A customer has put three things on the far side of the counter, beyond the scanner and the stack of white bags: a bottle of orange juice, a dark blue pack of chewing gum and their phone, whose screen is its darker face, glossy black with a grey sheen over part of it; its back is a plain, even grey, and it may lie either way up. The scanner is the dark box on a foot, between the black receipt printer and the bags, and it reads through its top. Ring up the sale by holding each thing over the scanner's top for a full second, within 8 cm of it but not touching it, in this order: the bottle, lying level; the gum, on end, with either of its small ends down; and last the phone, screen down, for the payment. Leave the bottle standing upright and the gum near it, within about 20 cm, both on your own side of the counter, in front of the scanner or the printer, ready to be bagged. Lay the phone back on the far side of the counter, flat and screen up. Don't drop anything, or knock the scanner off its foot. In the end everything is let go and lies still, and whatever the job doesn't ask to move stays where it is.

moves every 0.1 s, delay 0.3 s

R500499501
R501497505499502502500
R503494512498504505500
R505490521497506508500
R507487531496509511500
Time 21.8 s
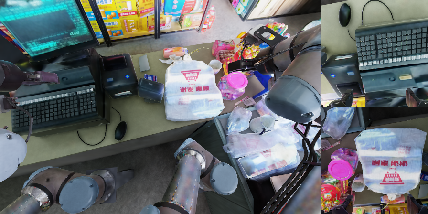C568 R573600327497588547400502491087 L402601310496588546400500491088

R508485541495511514500
R509484551493514516500
R510486562491517519500
R510489572489519521500
R510495582487521522500
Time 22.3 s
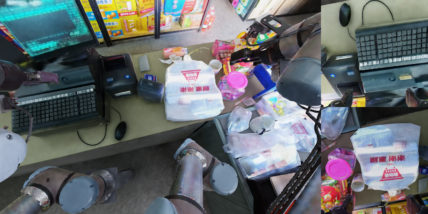C568 R574598332494589545400494497087 L402601310496588546400500491088

R508502592485523523500
R506511600483525523500
R502521607480527523500
R497533612478528523500
R491545615476529522500
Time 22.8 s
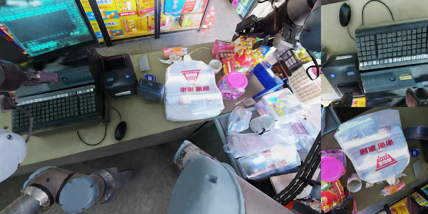C568 R578594355481591536406473520087 L402601310496588546400500491088

R484558615474529521500
R485549588480522516500
R480558586479522514500
R474567584477523513500
R467581588474525513500
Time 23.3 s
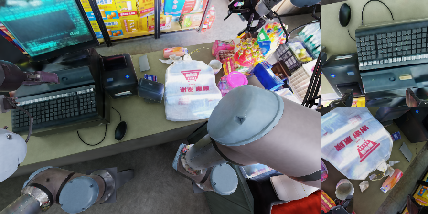C568 R577604388468592522424461553087 L402601310496588546400500491088

R472567569479519510500
R466576567478520509500
R461583563477520508500
R455594563475522508500
R450602560474522507500
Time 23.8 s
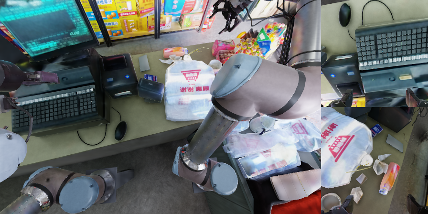C568 R570623413459591509445467577087 L402601310496588546400500491088

R460580544479517505500
R459581537480516504500
R458579531480515503500
R457581527480515502500
R457579523481514502500
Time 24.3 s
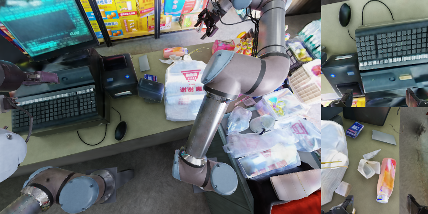C568 R559647430453588498463483591087 L402601310496588546400500491088

R461571518483513501500
R468559513486511501500
R476544509490508500500
R484529505494505500500
R490517503496503500500
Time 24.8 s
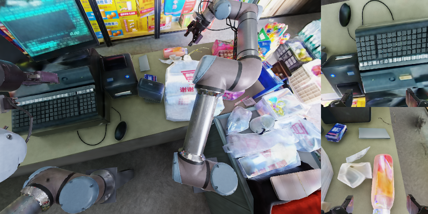C568 R545672439450586487479502598087 L402601310496588546400500491088

R495509501
R497505501
R498503500
R499502500
hold
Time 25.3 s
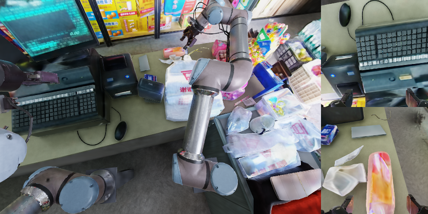C568 R541680440449585484484509598087 L402601310496588546400500491088

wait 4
R492515500
R478545497
R471560494
R474553494
R481536495
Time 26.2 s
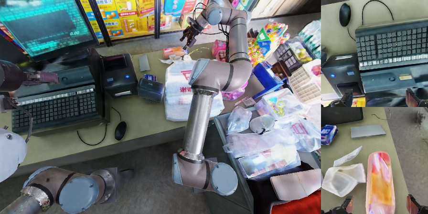C568 R540682440449584484485510598087 L402601310496588546400500491088

R489519496
R495508498
R498501499
R500497500
R502495501
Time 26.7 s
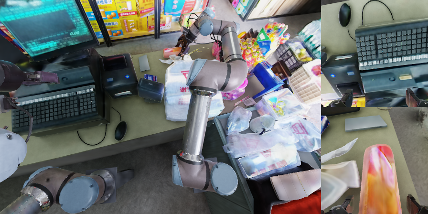C568 R533696439449584483485510598087 L402601310496588546400500491088

R502495501
R502496501
R502497501
R502498501
R502500500
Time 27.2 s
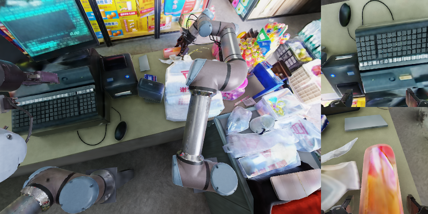C568 R532697438449584484485510598087 L402601310496588546400500491088

R502501500
R501502500
R500502500
R500502500
R499502500
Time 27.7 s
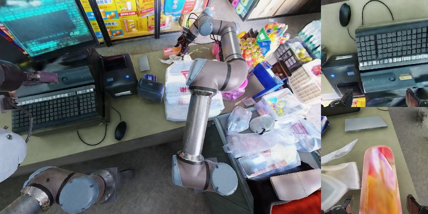C568 R533696439449584484485510598087 L402601310496588546400500491088

R499502500500500500460
R499502500500500500460
R499501500500500500460
hold
R499501499500500500460
R499501499500500500460
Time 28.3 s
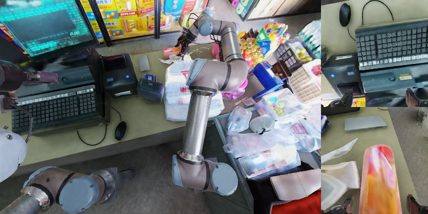C568 R533696439449584484485510598081 L402601310496588546400500491088

R500500499500500500460
R500500499500500500460
hold
R499498498
R497492498501500500490
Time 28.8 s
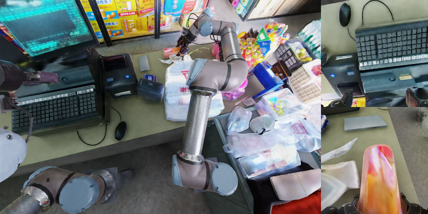C568 R533696439449585484485509598066 L402601310496588546400500491088

R493484496503500500490
R488472493506500500490
R483459491509500501490
R478446486512500501490
R474437479514501501490
R469430471515501501490
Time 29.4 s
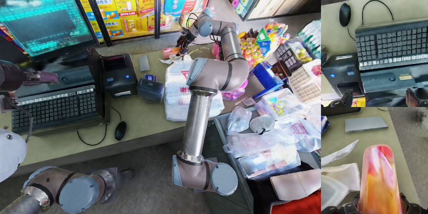C568 R532694438449585486485508599065 L402601310496588546400500491088

R465424461517501502490
R462421450519500502490
R459421439520500503490
R457422427521500503490
R456426416522500504490
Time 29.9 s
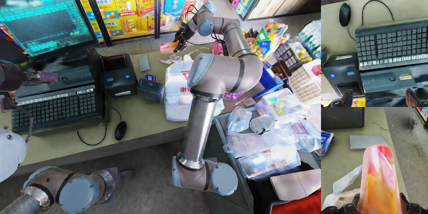C568 R525679432448585496485496599065 L402601310496588546400500491088

R455431406522499504490
R456438398522499504490
R457446392522498504490
R459455388521498504490
R462464387520498504490
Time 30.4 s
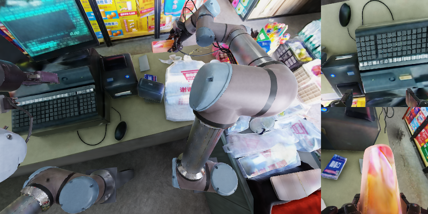C568 R512655409445582516486473595065 L402601310496588546400500491088

R465473388519498505490
R469480393518498505490
R472487400517498504490
R476492410515498504490
R480496422513498503490
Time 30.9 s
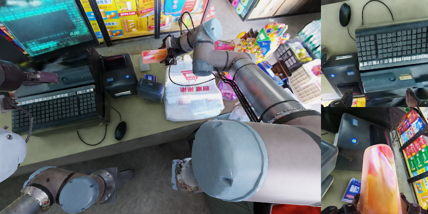C568 R501643380442576530486454588065 L402601310496588546400500491088

R484498437510498503490
R489499454507499502490
R493499471505499501490
R496499483503499501490
R497498491
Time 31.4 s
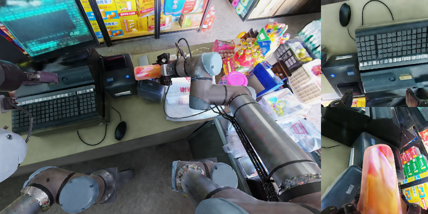C568 R494640353439568540487441580065 L402601310496588546400500491088

R498498496
R499497498
R499497499
R499497499
R500498500
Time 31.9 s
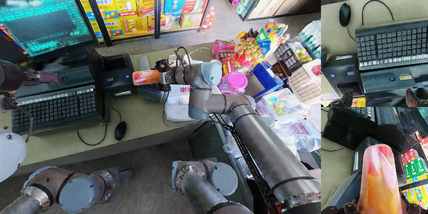C568 R492641346437566542487438577065 L402601310496588546400500491088

hold
hold
hold
hold
hold
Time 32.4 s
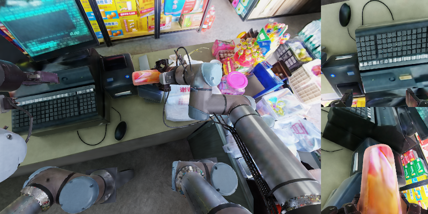C568 R492640345437565542486437577065 L402601310496588546400500491088

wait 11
R495501496500499498490
R483502485501497493490
R466502469503494487490
R451501450506490480490
R441496435509487475490
R438491424512486473490
R443485421514486474490
R452481426515488477490
R465482441513490483490
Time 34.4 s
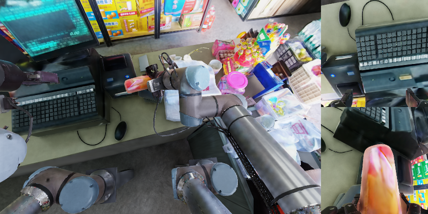C568 R481641335445573540472438573065 L402601310496588546400500491088

R478486460510493489490
R488490476506496494490
R494494487503498497490
R497497493
R498498497
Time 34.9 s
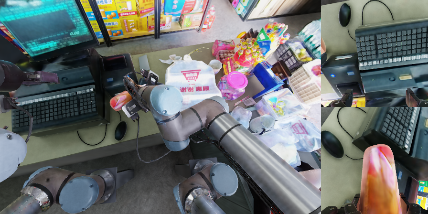C568 R469637317456578544451438561065 L402601310496588546400500491088

R499499498
hold
hold
hold
hold
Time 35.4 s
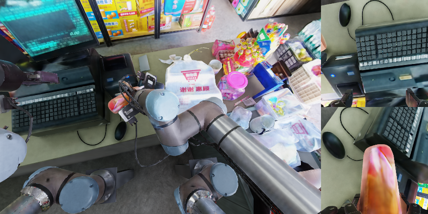C568 R467635313457578545448438558065 L402601310496588546400500491088

hold
R499503503502499498490
R496511511506496493490
R492523522512492486490
R487537533519487477490
R481550541525483469490
R477561544530480461490
R474569541533478455490
R473573533534477452490
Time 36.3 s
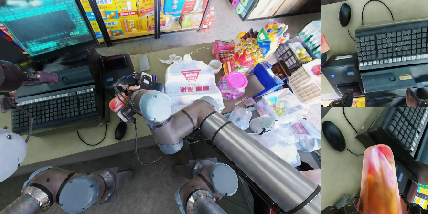C568 R466640318462578550439439550065 L402601310496588546400500491088

R475573521534478451490
R479570509532480452490
R484563499528483456490
R490552492524487462490
R494539491517491472490
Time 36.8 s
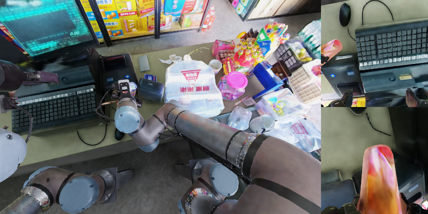C568 R459658329481572567411459518065 L402601310496588546400500491088

R497525492511495481490
R499515495507497489490
R500508497503499494490
R500504498502499497490
R500503499
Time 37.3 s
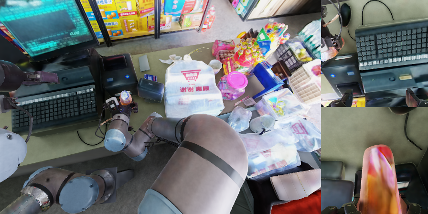C568 R455674328495557582400495498065 L402601310496588546400500491088

hold
hold
hold
hold
R501500500500500500522
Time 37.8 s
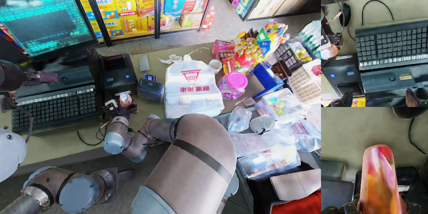C568 R454675328497554584400500496065 L402601310496588546400500491088

R501500500500500500522
R501500500500500500522
R500500500500500500522
R500496495499500500520
R500493490
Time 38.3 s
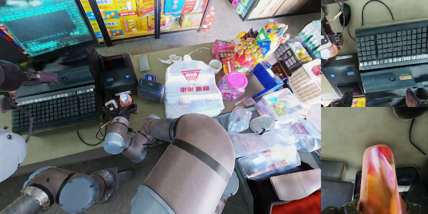C568 R454676328497554584400500496066 L402601310496588546400500491088

R501490485
R500488482
R501487481
R501487480
R501486479
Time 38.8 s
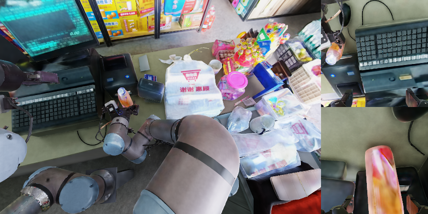C568 R455675326497555584400500496087 L402601310496588546400500491088

R500486479
R500486479
R500486480
R500490485
R500493489
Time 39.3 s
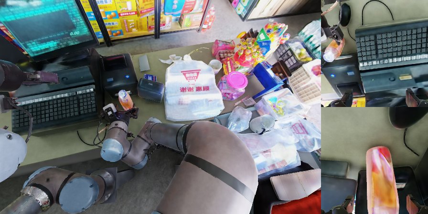C568 R455671321497555584400500496087 L402601310496588546400500491088

R500496494
R500498496
R500499498
hold
hold
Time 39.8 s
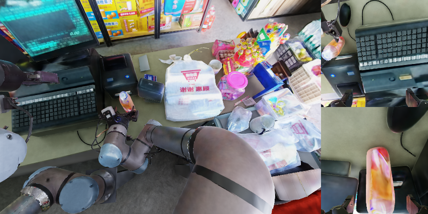C568 R455668316497555584400500496087 L402601310496588546400500491088

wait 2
R499498503
R498493512499502501500
R497486526496504503500
R497475543494507504500
R499463558491509506500
R505451570489511507500
R513438578487513509500
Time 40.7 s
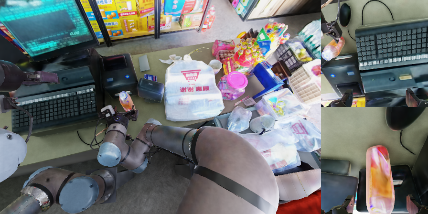C568 R455667318498556583400500497087 L402601310496588546400500491088

R523427582486515510500
R533418580485516512500
R543412574485517512500
R550410565486516512500
R554412553487515512500
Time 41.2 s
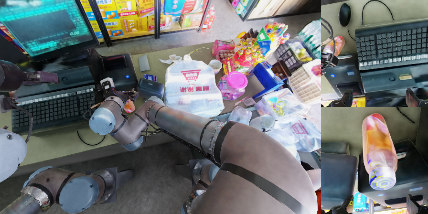C568 R456654335502564577400494508087 L402601310496588546400500491088

R553419540489514511500
R548431529491512510500
R537448519494509507500
R525465511496506505500
R515479506498504503500
